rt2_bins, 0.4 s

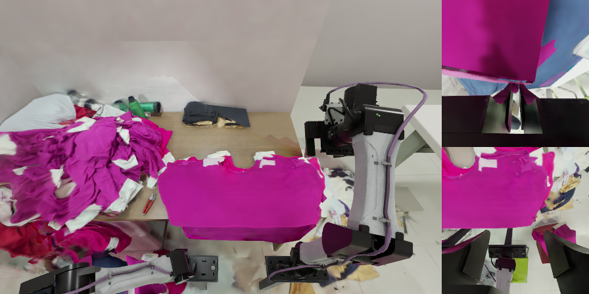R 276 -241 315, 50 -1 -87, 0 -100 0, 87. L -193 572 -140, -7 15 -99, 36 -92 -17, 9. Camera -108 70 822, 63 1 -78, 1 -100 -1

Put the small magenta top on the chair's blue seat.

0 128 128 128 128 128 128 0 128 128 129 128 128 128 255
